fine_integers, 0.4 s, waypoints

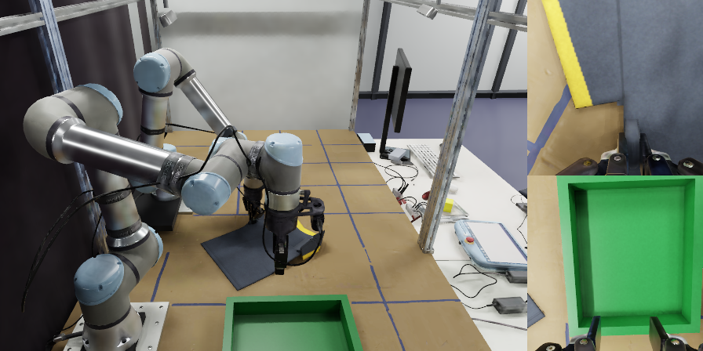R 448 -391 290, 0 0 -100, -3 -100 0, 46. L 380 163 24, -2 4 -100, 52 -85 -4, 12. Camera 393 -1074 903, 2 88 -48, 100 -2 0
44809,-39114,29021,-31392,505,45,4588,38001,16344,2435,-29820,-8453,217,1173

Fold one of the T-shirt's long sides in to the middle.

44825,-39098,29034,-31400,495,44,4558,39841,13398,9083,-24777,-7013,2136,13
